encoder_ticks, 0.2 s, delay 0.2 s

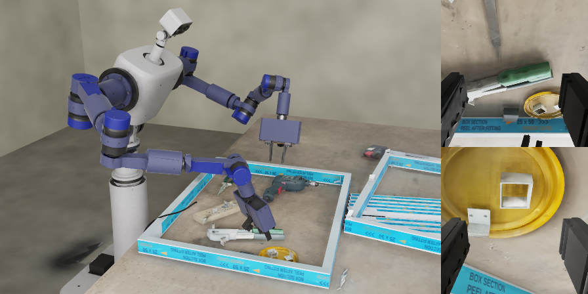R joints 15 48 2 -74 89 59 163, 690 -350 102, 26 28 -92, -74 68 0, 39. L joints -12 102 -37 -59 -64 94 -153, 632 1 219, 1 -38 -93, 100 4 0, 40. Base. Camera 1033 -1621 871, -34 88 -34, 93 36 0
2221,2598,2066,1203,3056,2714,3907,39,1909,3204,1630,1372,1320,3113,312,40,0,0,2048

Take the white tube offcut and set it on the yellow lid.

2220,2598,2065,1204,3055,2714,3907,39,1909,3204,1630,1372,1320,3113,312,41,0,0,2047
